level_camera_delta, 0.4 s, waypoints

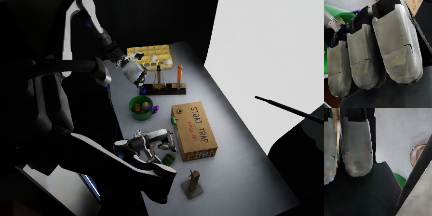R 21 980 463, 32 91 -25, -61 0 -79, 81, tips 29 126 70, 32 18 79, 22 72 5, 35 72 -11, 51 70 -24. L -110 921 872, -1 100 -1, 61 0 -79, 11, tips 38 -89 69, 36 -51 70, 19 -71 12, 34 -70 -2, 41 -78 -26. Camera 1023, 0 80 60, 100 0 0

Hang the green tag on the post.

R500500500500500500497t500500500i500500500r500500500 L501505500501500499489t500500500i500500500
